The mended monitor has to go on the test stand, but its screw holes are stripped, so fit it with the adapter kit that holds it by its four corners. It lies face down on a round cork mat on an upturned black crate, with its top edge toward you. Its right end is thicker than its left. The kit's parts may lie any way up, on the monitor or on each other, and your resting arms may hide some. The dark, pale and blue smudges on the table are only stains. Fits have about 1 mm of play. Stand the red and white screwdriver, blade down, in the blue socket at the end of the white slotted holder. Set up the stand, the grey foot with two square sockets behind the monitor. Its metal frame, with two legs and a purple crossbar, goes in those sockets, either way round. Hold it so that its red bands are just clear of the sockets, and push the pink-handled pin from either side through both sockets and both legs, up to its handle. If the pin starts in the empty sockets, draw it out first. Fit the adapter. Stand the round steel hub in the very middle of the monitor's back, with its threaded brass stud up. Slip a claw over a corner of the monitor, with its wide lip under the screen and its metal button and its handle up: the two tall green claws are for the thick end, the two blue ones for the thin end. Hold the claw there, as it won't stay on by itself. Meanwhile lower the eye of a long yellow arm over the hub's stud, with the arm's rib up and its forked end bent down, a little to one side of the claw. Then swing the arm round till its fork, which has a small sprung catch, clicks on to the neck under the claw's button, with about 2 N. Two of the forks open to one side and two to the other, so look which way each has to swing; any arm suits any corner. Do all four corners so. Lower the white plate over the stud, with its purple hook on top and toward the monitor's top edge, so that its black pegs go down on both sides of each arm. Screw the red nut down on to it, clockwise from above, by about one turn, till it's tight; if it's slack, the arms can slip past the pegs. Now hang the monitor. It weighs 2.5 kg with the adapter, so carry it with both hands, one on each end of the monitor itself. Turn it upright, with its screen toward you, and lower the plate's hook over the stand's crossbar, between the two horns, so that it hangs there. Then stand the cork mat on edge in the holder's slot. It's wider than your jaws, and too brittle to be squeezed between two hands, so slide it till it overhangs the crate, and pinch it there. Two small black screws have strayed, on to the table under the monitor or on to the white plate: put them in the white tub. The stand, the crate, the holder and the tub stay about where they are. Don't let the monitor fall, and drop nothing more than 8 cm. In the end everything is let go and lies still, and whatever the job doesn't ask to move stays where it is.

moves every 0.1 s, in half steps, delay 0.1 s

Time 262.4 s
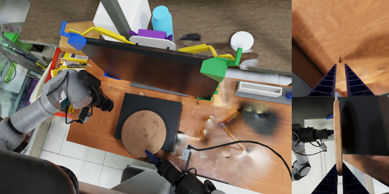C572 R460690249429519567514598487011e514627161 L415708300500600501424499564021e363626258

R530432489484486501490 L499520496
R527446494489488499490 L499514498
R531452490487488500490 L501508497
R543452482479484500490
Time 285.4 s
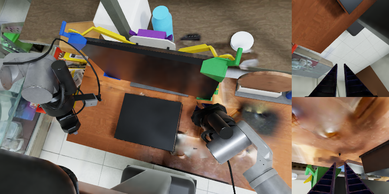C572 R514704293483586548406500466021e555618201 L400665265488592463557476422017e353574280

L432490502507482510500
L432490502509478510500
L435490501513476508500
L454494500511482507500
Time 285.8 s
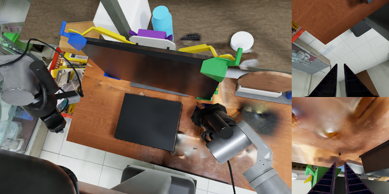C572 R514704293483586548406500466021e555618201 L386663267487594468570486430017e344568272

L464494499508486506500
L467494502509486503500
L468496499509488503500
L475496500508490504500
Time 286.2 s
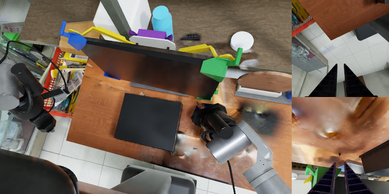C572 R514704293483586548406500466021e555618201 L378662267487596474578494438017e338564265

L485498498505492503500
L487498498503494501500
L487498498503496501500
L487498498503496501500
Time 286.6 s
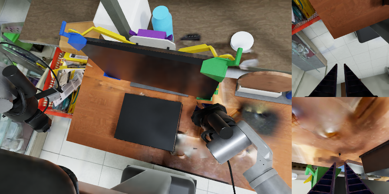C572 R514704293483586548406500466021e555618201 L374662268486596477581497442017e336562261

L489500497503494501500
L487500498503494501500
L489498497503496501500
L491498499
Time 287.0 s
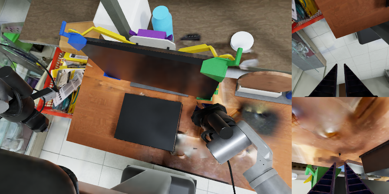C572 R514704293483586548406500466021e555618201 L372661268487597478584499445017e335560259

L495500497
hold
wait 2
R498512507
R497522511
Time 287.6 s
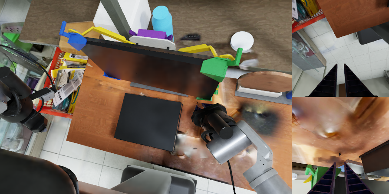C572 R514705293483586548406500466021e554618201 L371661268486597479584500446017e335560258

R497520509
R496516508
R496512508
R496510508
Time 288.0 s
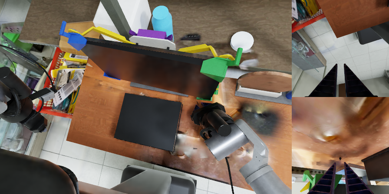C572 R514708295483586548406500467021e553621203 L371661268486597479584500446017e335560258

R497508505
R495508506
R495510506
R495510506
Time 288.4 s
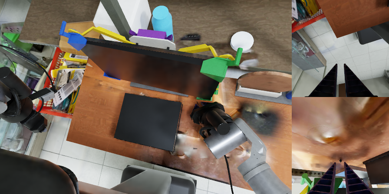C572 R513710296483586548406500467021e552622204 L371661268486597479584500446017e335560258

R497508503
R497502503
hold
hold
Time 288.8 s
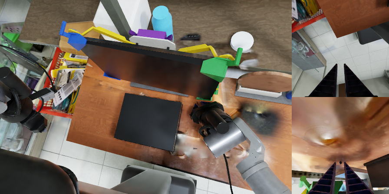C572 R513712297483586548406500466021e551622205 L371661268486597479584500446017e335560258

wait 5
R500500500500500500479
R500500500500500500479
R500500500500500500492
hold
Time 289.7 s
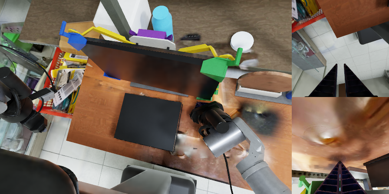C572 R513712297483586548406500466004e551622205 L371661268486597479584500446017e335560258

R500482500
R500464500
R501456502
R500458500
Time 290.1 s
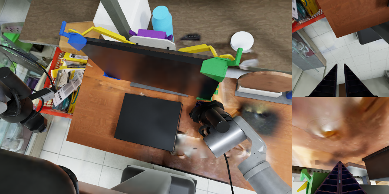C572 R513707297483587547406500466004e552621205 L371661268486597479584500446017e335560258

R500474500
R501490502
R503496503
R503496503
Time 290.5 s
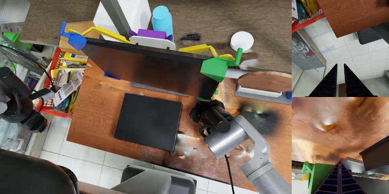C572 R512703296483587547406500466004e554619204 L371661268486597479584500446017e335560258

R503496503
R503496503
R503496503
R501498504
R501498504
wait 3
R527500487498500492497
R554502473494502487497
R543504476495502489497
R537508472493502492497
R551510461490502488497
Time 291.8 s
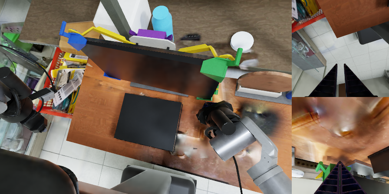C572 R521702294490588546406506467004e556616202 L371661268486597479584500446017e335560258

R565510454489502485497
R538508467491502490497
R540508473493500490497e501496483
R555506475495500485497e502494480
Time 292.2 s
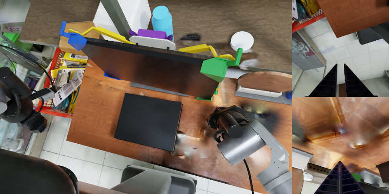C572 R532703288499591542406514468004e559612200 L371661268486597479584500446017e335560258

R568508468495502483497
R545508476495500489497
R546506479495500489497
R561504479495500485497
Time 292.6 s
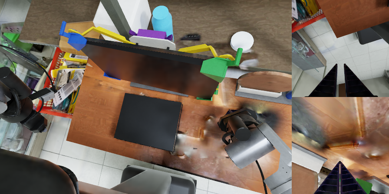C572 R543703285508591540408523467004e560610197 L371661268486597479584500446017e335560258

R573504477495500483497
R544506480495500489497e498500488
R545504477495502489497e498500486
R558502471494504487497
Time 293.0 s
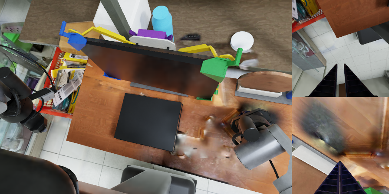C572 R555702283517590539411531467004e562607196 L371661268486597479584500446017e335560258

R572498469491504484497
R545500476493502490497
R545498484495500491497
R560496483494500487497
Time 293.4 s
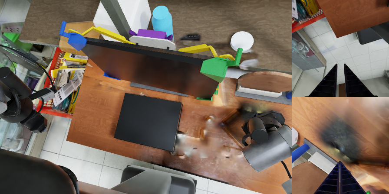C572 R567701280526589536414539467004e563605195 L371661268486597479584500446017e335560258

R572494484493502485497
R545498488495500491497e499500496
R545494496495498491497e500502500
R557494501495498489497
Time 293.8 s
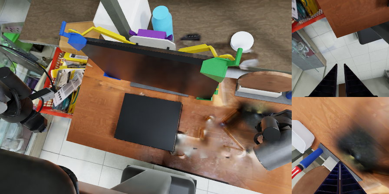C572 R579698280534588535418545465004e564602195 L371661268486597479584500446017e335560258

R569488508498496486497
R543494503498498492497
R544496501496498493497
R557492507496494489497
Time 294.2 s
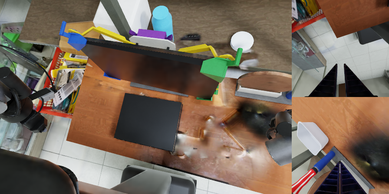C572 R590696282539585535422551463004e565601197 L371661268486597479584500446017e335560258

R570488510498494486497
R542496501498496492497
R544496501498498492497
R555494508496496489497e497508511
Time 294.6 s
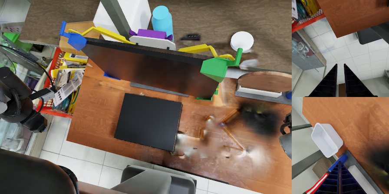C572 R602692286545581537429557460004e566599200 L371661268486597479584500446017e335560258

R568490510496494487497e497508516
R542496506498498492497
R546506507498498492497
R552518511498496492497
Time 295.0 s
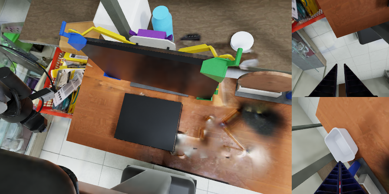C572 R613690289550578538435563457004e565601203 L371661268486597479584500446017e335560258

R550516505498498492497
R528530502
R515540502
R508540500
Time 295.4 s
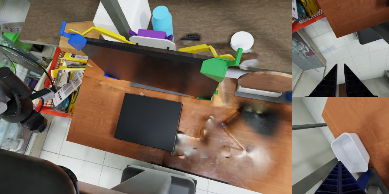C572 R621693292552576540439565455004e564604209 L371661268486597479584500446017e335560258

R507524496
R505522496
R505524496
R503524497
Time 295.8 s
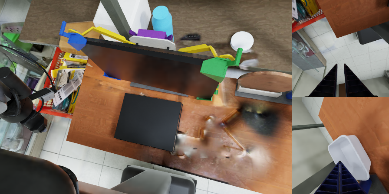C572 R623698293552576539439565455004e561607213 L371661268486597479584500446017e335560258

R503520495
R501518496
R501518496
R503516495
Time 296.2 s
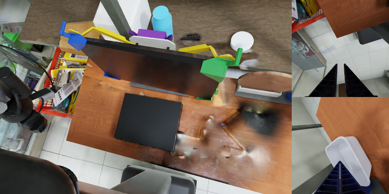C572 R624700294552576539439565455004e560609216 L371661268486597479584500446017e335560258

R503516495
R500512494
R498510492
R498508492
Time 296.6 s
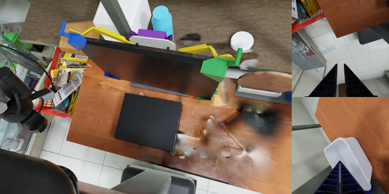C572 R624702294552576539439565456004e559610218 L371661268486597479584500446017e335560258

R498508492
R496508493
R496508493
R498506494
R499504496
hold
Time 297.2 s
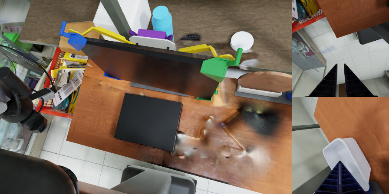C572 R624702294552576539439565455004e559610218 L371661268486597479584500446017e335560258

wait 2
R500500500500500500515
R500500500500500500515
R500500500500500500511
hold
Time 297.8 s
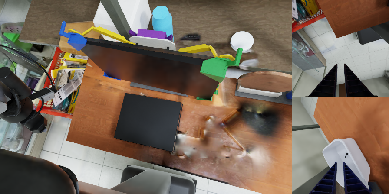C572 R624703293552576538439565455017e559610218 L371661268486597479584500446017e335560258

hold
hold
hold
R489474491
R480446483
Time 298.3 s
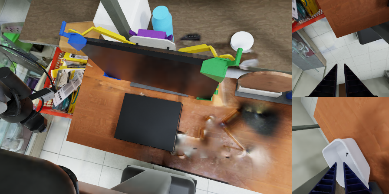C572 R623702293552576538438565455017e560609216 L371661268486597479584500446017e335560258

R460434479499496503500
R438438475497492503500
R429470474493488504500
R428502476492484507500
